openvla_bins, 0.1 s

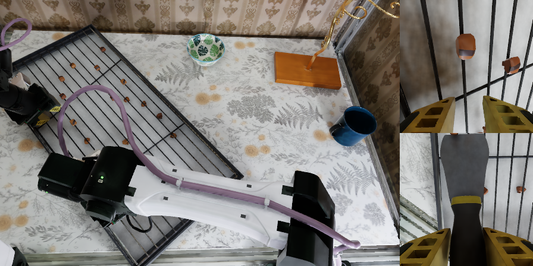R -164 138 586, -21 29 93, 74 -58 35, 31. L -397 -53 769, 16 19 97, 72 -69 2, 25. Camera 727, 7 -47 -88

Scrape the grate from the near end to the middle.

120 121 133 131 126 130 0 128 128 128 128 128 128 71
